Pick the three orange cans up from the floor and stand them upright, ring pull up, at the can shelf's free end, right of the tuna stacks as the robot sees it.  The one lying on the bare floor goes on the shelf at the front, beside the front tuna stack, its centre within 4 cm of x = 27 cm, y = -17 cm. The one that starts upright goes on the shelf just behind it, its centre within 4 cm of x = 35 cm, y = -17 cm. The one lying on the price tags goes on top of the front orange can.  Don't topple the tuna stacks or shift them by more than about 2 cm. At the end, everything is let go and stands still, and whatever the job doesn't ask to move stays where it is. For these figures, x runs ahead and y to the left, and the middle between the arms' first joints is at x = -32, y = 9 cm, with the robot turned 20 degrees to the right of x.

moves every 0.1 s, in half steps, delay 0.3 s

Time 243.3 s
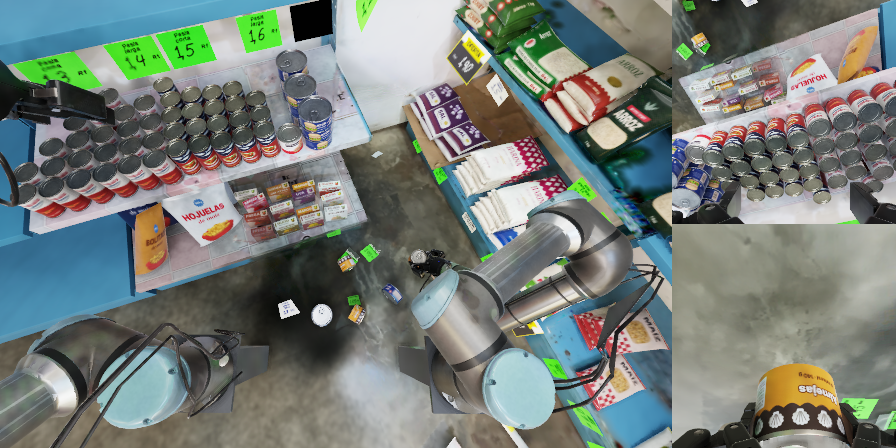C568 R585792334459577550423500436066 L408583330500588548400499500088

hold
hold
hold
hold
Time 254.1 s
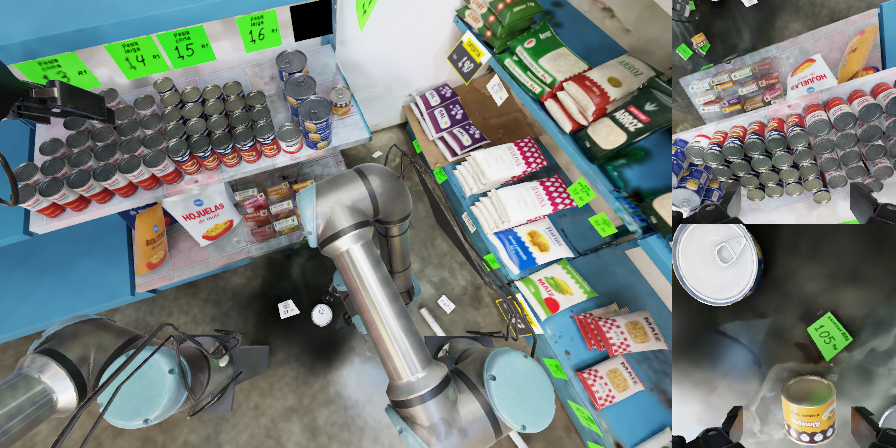C568 R524789278521595478551508585087 L408583330500588548400499500088

R523502504497498513500
R546506507492498525500
R570530504489496538500
R587550499487496547500
R571576489489496538500
R554594480493496530500
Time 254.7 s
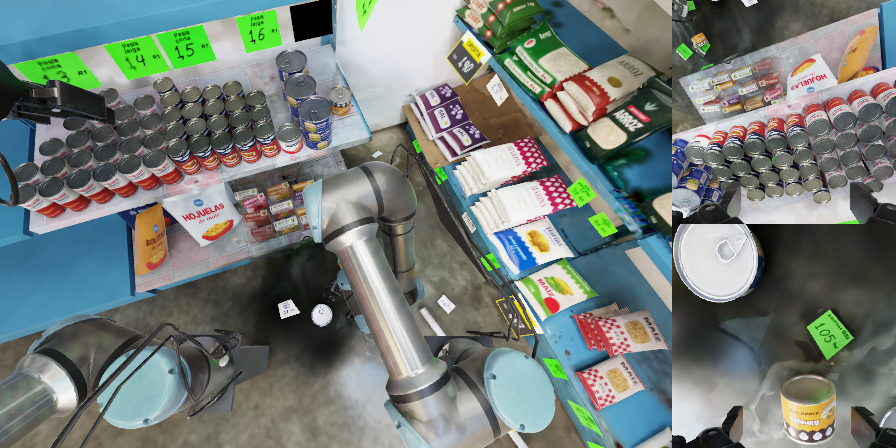C568 R528789279515596476550513585087 L408583330500588548400499500088

R532596477497498519500
R516594477499498510500
R508576481
R504560485
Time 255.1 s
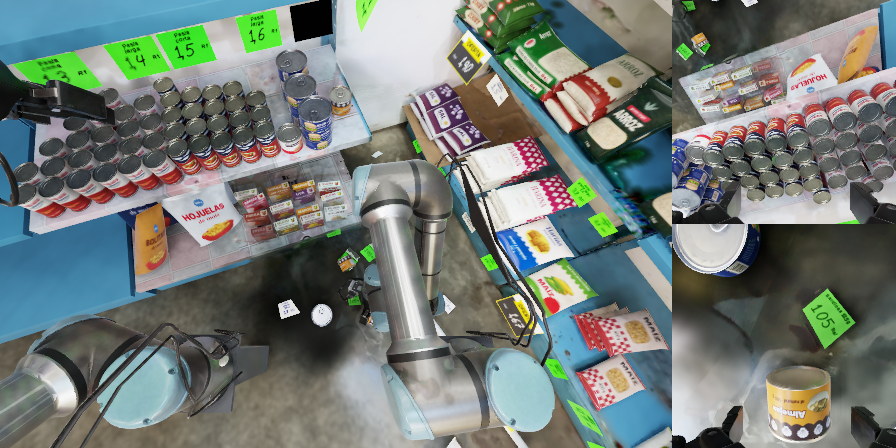C568 R536798277501596472546525585087 L408583330500588548400499500088

R502540491
R501526496
R500514497500500500460
R500508500500502500460
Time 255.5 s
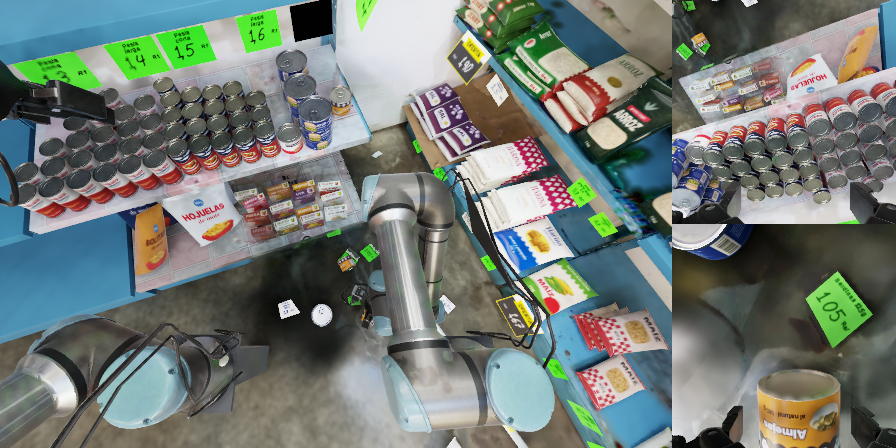C568 R537807274499596472545526586087 L408583330500588548400499500088

R500502500500502500460
hold
R499488507500500500460
R497478513500500500460
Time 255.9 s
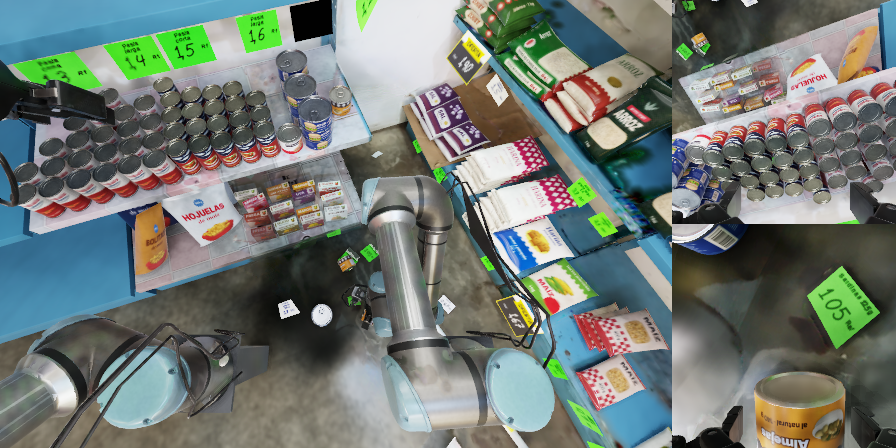C568 R537809274499596472545526586080 L408583330500588548400499500088

R491456529500500500460
R487436544500500500460
R481422554
R479412563
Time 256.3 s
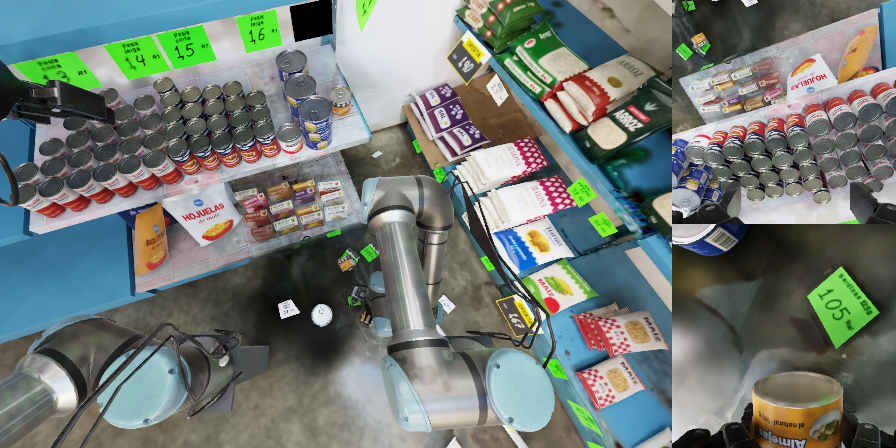C568 R537807275499596471545526585066 L408583330500588548400499500088

R482430550
R486450535
R493472520
R497484510
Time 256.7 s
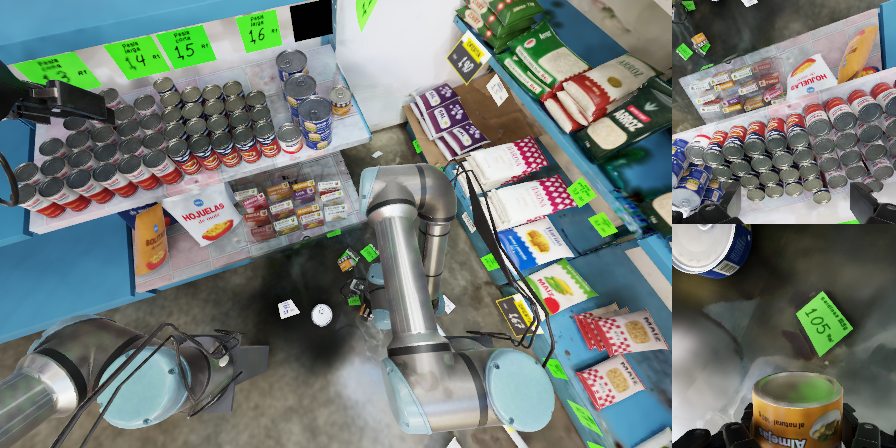C568 R534798281499596471545526585066 L408583330500588548400499500088

R498492506
R499496504
R500498503
hold
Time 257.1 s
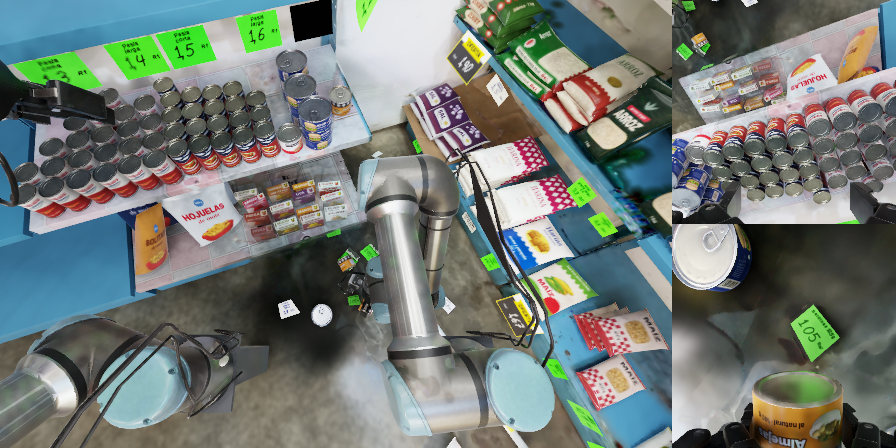C568 R534795283499596471545526585066 L408583330500588548400499500088

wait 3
R500480518507490501490
R501462537516480500490
R500430565527466499490
R501404587534454497490
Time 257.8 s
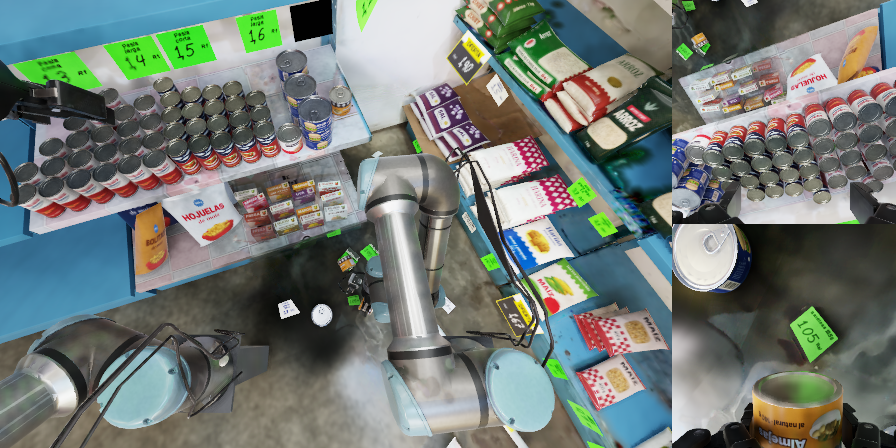C568 R533795284499596471545526586066 L408583330500588548400499500088

R501378608542442496490
R500360622546434494490
R501348631549428491490
R501340633551424488490
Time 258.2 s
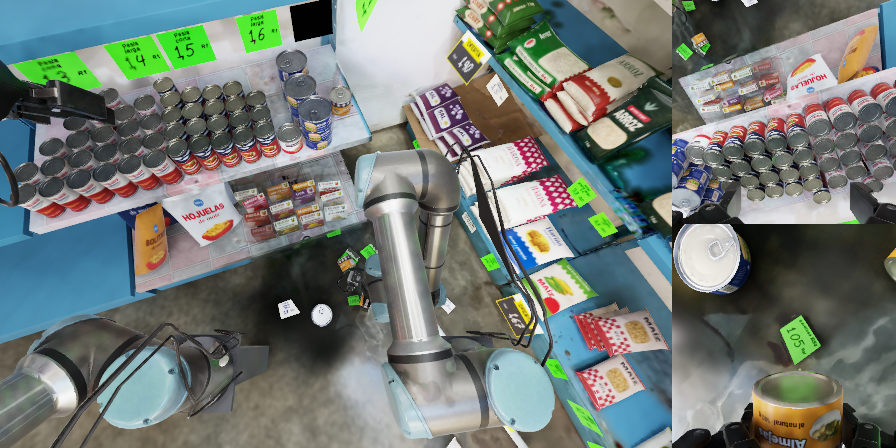C568 R534786292503598483532516594066 L408583330500588548400499500088

R501334633552424484490
R501330633554424482490
R502324632554424480490
R503320630554424480490
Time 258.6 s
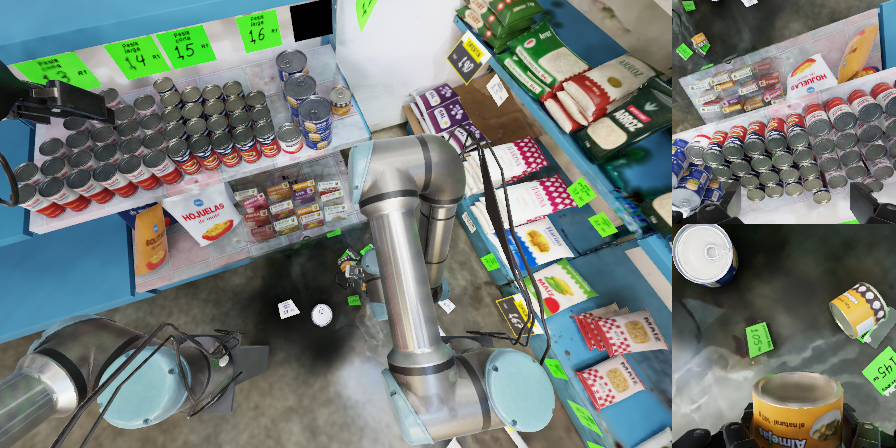C568 R534768308508600505502495600066 L408583330500588548400499500088

R507316626553426477490
R508314624553426474490
R517310621553430471490
R521308619554432470490
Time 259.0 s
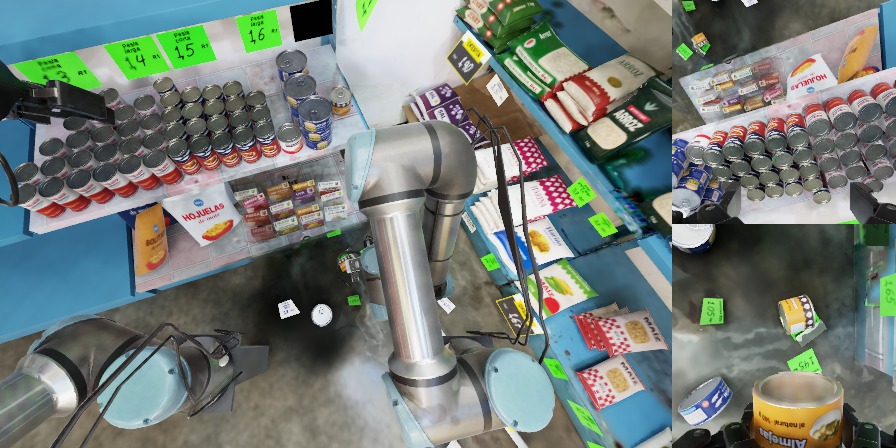C568 R534747324510595530469474592066 L408583330500588548400499500088

R527306614554436467490
R533306611552438465490
R537304609552440463490
R539304606552442460490
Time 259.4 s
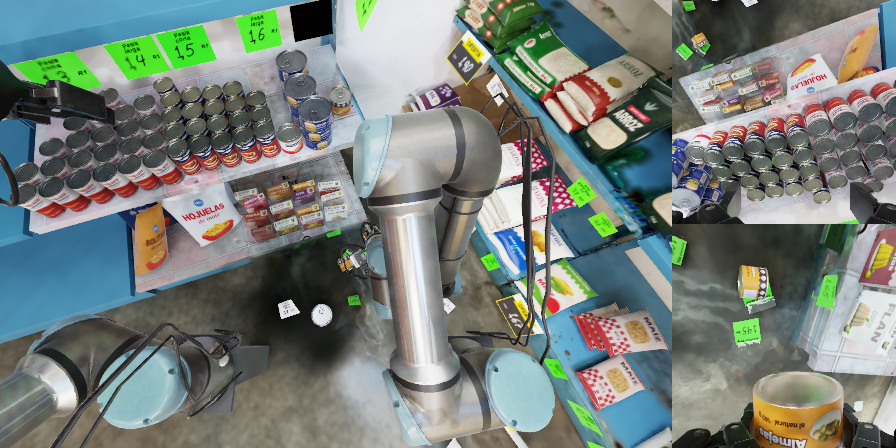C568 R536724339508584553441461571066 L408583330500588548400499500088

R539302606553444458490
R537302606554444457490
R525304607559446458490
R517306608561446457490
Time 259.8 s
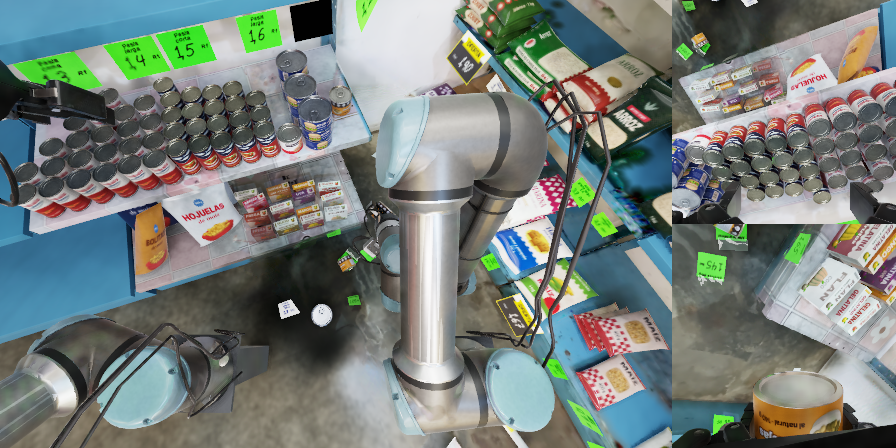C568 R540701352504570572420459544066 L408583330500588548400499500088

R491318607565446460490
R470328608569448461490
R440346606572450464490
R417362605577452467490
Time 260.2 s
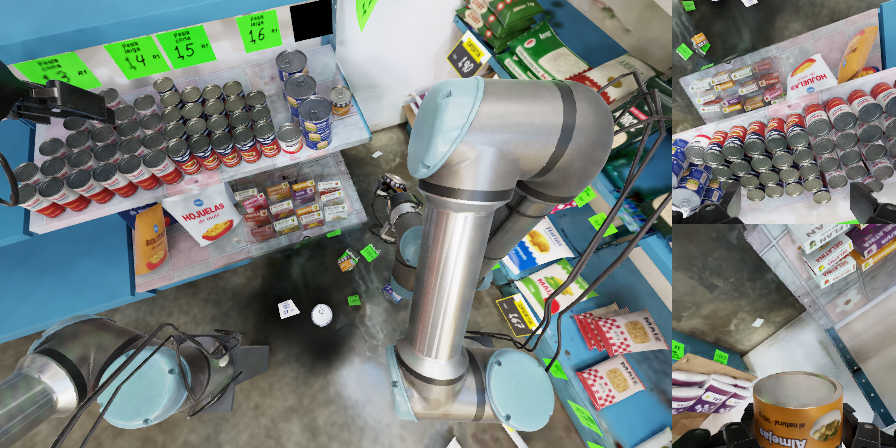C568 R543677365496550586407467515066 L408583330500588548400499500088

R392382608578456472490
R374402611577460476490
R371430611571468481490
R374454611562474484490
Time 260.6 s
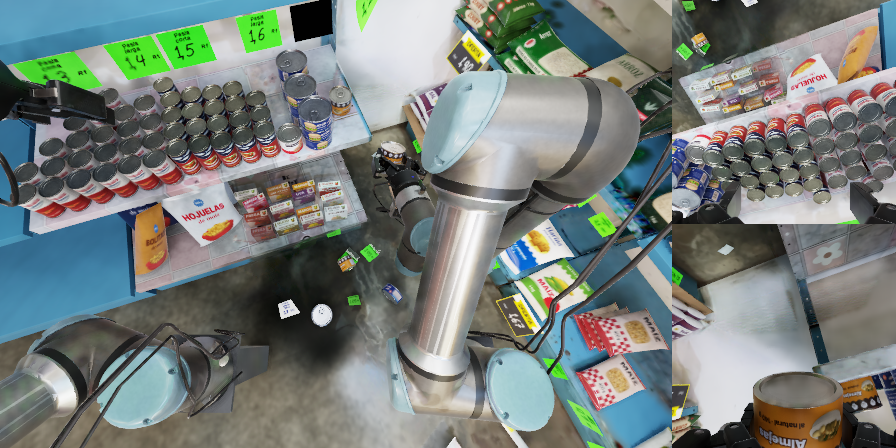C568 R535659379482524595403481486066 L408583330500588548400499500088

R396488600547482490490
R415514593535488493490
R441532571521492497490
R462542552513496497490
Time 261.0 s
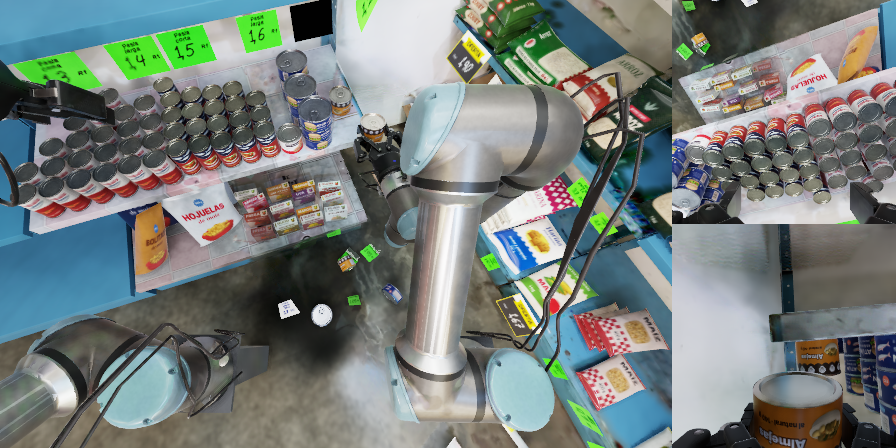C568 R520651392470498595405495470066 L408583330500588548400499500088

R477536533506498499490
R487526518
R492516509
R496510505
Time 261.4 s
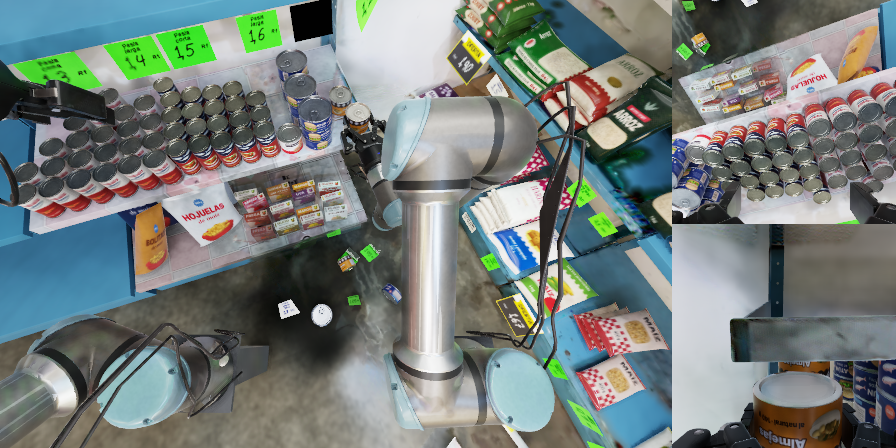C568 R514654401467490594406500467066 L408583330500588548400499500088

R497506500
R497504500
hold
hold
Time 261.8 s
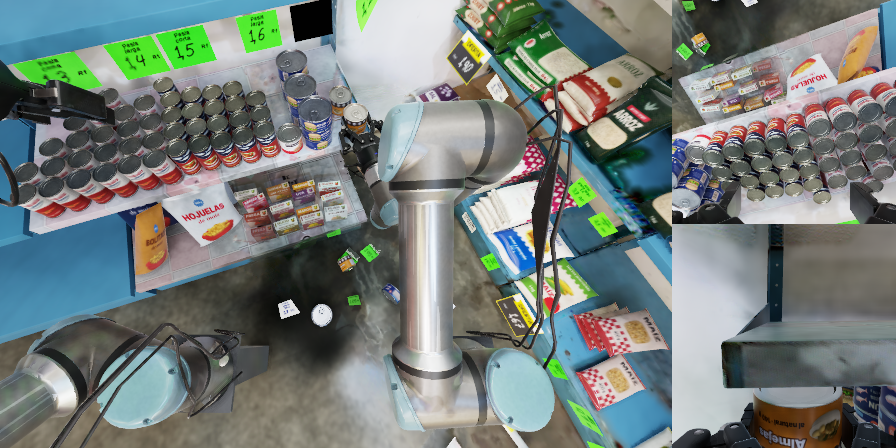C568 R513656402467490594406500467066 L408583330500588548400499500088

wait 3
R500506500
R500512500
R500512500
R500512500
R500508500500500500522
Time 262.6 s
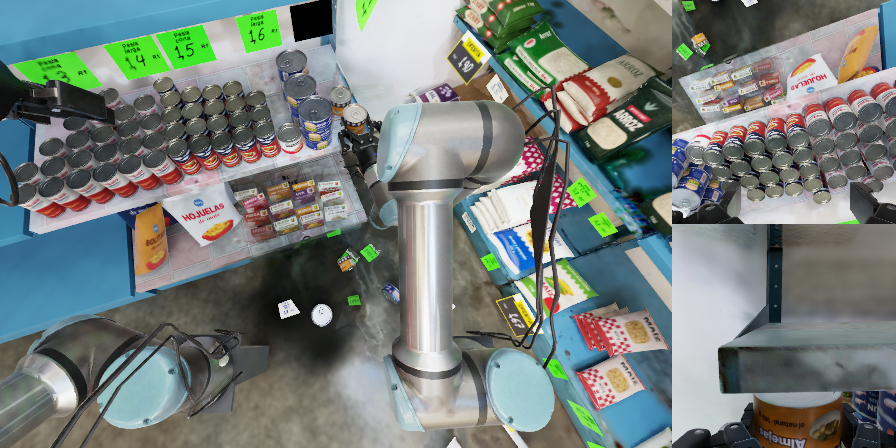C568 R513656402467490594406500467066 L408583330500588548400499500088

R502506501500500500522
R501502498500500500522
R503502497500500500522
R509496476500500500522
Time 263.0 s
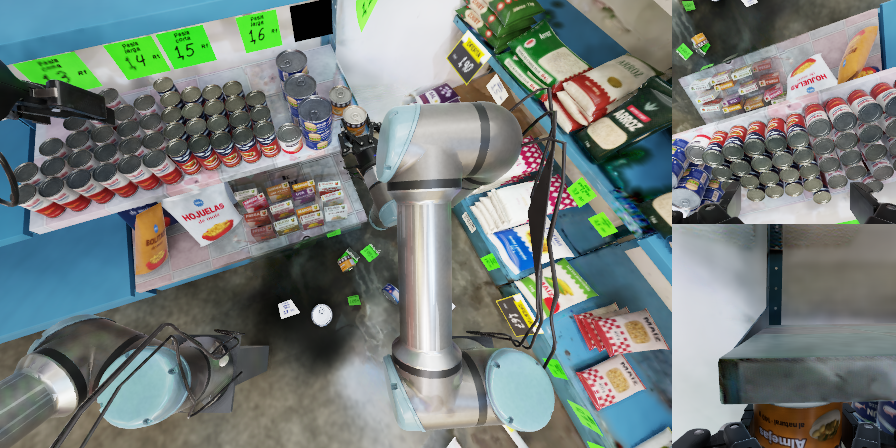C568 R513658402467490594406500467066 L408583330500588548400499500088

R517492454500500500509
R531490419497500497500
R541484388494500495500
R539526369476500485500
